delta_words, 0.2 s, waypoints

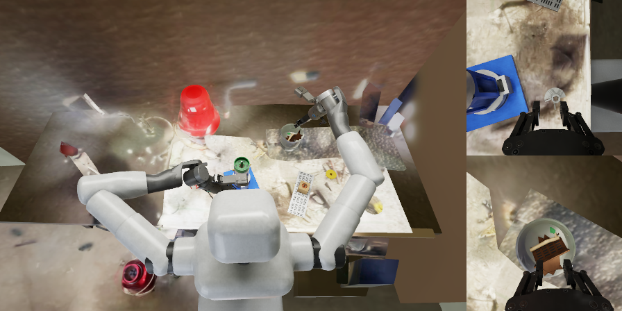R 312 954 755, -20 93 31, 85 0 53, 29. L 7 1011 400, 56 83 1, 1 0 -100, 30. Camera 1135, -1 86 52, 100 1 0

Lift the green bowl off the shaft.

R right 0 tipaway 0 open 1 L left 2 up 55 away 20 tipaway 1 ccw 8 tipright 5 open 40
